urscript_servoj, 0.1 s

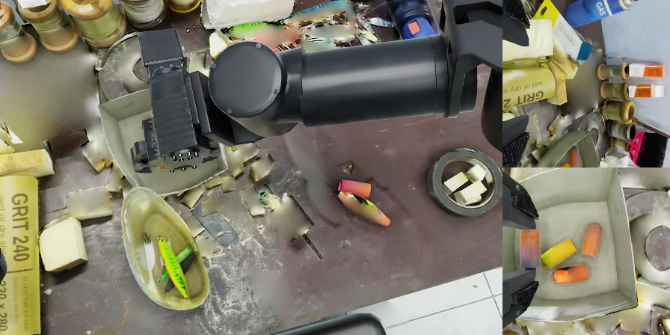R joints -83 -20 100 -92 -156 9 -66, 436 48 41, 16 13 -98, -3 -99 -13, 49. L joints 19 9 28 -154 -13 72 -55, 374 331 144, 79 -22 -57, -26 -96 0, 82. Camera 167 -3 767, 30 -8 -95, -26 -97 0
servoj([-1.4451, -0.3529, 1.7521, -1.6119, -2.7158, 0.1567, -1.1480]) # right
rq_move(103) # right
servoj([0.3267, 0.1601, 0.4954, -2.6936, -0.2254, 1.2625, -0.9624]) # left
rq_move(0) # left

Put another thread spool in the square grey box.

servoj([-1.4359, -0.3464, 1.7593, -1.5997, -2.7074, 0.1583, -1.1381]) # right
rq_move(134) # right
